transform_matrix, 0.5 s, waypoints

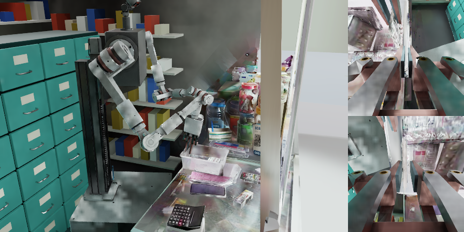R 394 -224 100, -15 6 -99, 92 -35 -16, 14. L 393 -148 87, -22 -64 -74, -95 32 0, 4. Base. Camera 385 -1649 811, -4 94 -34, 100 5 0
right matrix: 0.351 0.925 -0.145 0.394 0.936 -0.347 0.055 -0.224 0.001 -0.155 -0.988 0.100; gripper: 0.014
left matrix: -0.240 -0.946 -0.216 0.393 -0.701 0.323 -0.636 -0.148 0.672 -0.002 -0.741 0.087; gripper: 0.004
base: 0.000 0.000 0.000

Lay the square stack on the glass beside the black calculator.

right matrix: 0.347 0.926 -0.148 0.394 0.938 -0.342 0.059 -0.223 0.004 -0.160 -0.987 0.096; gripper: 0.004
left matrix: -0.242 -0.946 -0.216 0.393 -0.701 0.324 -0.636 -0.148 0.671 -0.002 -0.741 0.087; gripper: 0.000
